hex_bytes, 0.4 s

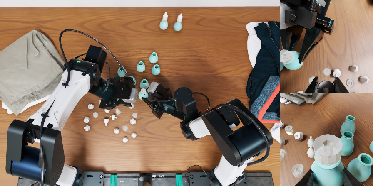R 25 839 284, -80 36 48, 52 1 86, 27. L -32 759 233, 67 72 -15, -19 -3 -98, 19. Camera 908, 1 94 33, 100 -1 0

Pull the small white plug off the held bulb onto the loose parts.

7F97FB8047F17F2805D40625A188948015CE7E1F11
